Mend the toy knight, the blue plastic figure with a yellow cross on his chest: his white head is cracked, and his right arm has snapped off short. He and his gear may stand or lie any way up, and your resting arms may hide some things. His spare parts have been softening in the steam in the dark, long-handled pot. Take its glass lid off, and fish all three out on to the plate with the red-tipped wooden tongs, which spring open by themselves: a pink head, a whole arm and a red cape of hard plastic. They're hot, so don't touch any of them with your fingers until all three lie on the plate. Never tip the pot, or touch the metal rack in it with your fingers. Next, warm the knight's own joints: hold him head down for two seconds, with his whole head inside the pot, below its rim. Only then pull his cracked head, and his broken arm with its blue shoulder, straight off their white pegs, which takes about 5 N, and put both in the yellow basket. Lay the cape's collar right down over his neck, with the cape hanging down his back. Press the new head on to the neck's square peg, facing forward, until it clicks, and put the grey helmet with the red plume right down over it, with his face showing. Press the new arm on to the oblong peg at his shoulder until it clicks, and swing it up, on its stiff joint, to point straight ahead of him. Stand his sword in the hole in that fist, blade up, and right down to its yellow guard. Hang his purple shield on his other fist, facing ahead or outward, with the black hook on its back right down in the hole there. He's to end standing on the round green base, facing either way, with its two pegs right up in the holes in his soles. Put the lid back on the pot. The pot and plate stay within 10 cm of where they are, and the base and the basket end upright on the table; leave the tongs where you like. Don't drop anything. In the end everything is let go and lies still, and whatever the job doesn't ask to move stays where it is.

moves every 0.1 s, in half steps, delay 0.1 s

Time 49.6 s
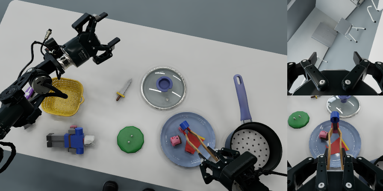C574 R549721270461574555417498444033e603639190 L480680361576504565467416544088e405654265

R502496506
R501496504
R501496504
R501496504
R501496504
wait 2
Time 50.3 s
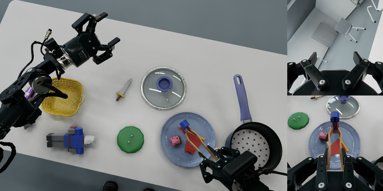C574 R549721271461573556417499444033e603639190 L480680361576504565467416544088e405654265

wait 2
R502516501502502499490
R505530503504504499490
R499532498
R497524495
